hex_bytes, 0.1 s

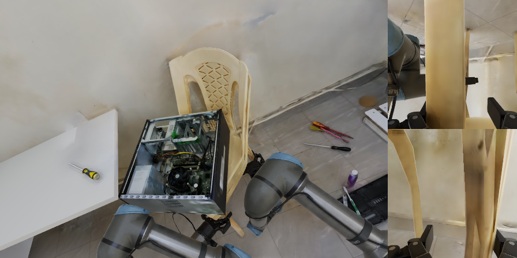R -88 1085 696, -27 9 96, 95 -14 28, 77. L -240 1065 396, 62 26 74, -78 9 62, 77. Camera 1349, -27 71 65, 94 35 0

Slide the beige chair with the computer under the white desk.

7FB8047FA7F27FF8002097F87EA80D8038007F920C
